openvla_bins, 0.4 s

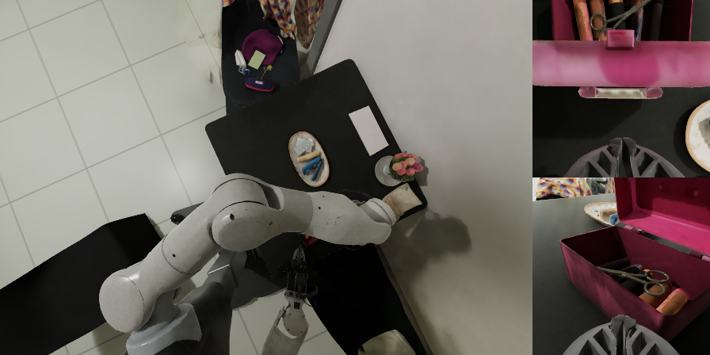R 131 279 881, 14 -91 39, 99 14 -2, 0. L 242 122 767, -1 7 100, -55 -84 5, 0. Camera 940, 1 -7 -100

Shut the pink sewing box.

126 125 132 129 127 131 0 129 133 127 128 128 128 0
